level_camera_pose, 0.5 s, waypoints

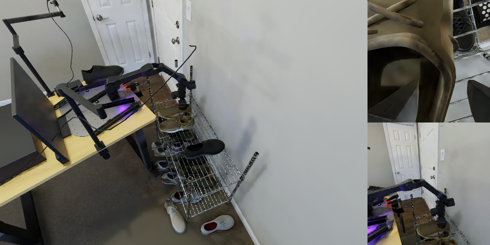R -18 997 1081, -4 100 7, -6 -7 100, 34. Camera 818, 0 76 65, 100 0 0
R495749520496600507494493600034

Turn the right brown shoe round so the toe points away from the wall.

R496735519496600506493494600034
